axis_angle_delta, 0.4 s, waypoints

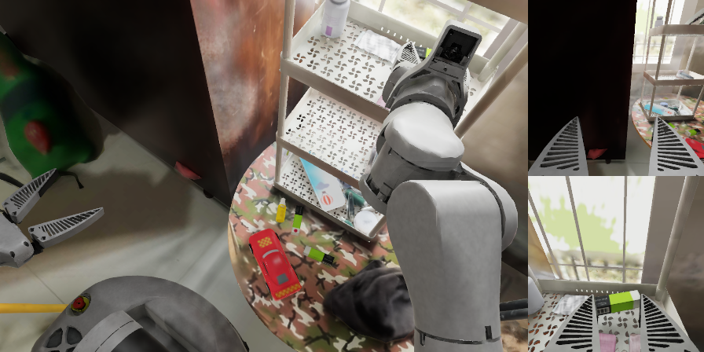R 834 -162 546, 88 15 -46, 16 -99 -2, 72. L 341 255 349, 93 -2 -36, -2 -100 1, 119. Camera 329 -198 1019, 34 25 -90, 59 -81 0

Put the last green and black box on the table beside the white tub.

right position: -14.4 0.1 3.0; rotation: -0.06 -0.51 0.86 5.3; gripper: 6.8
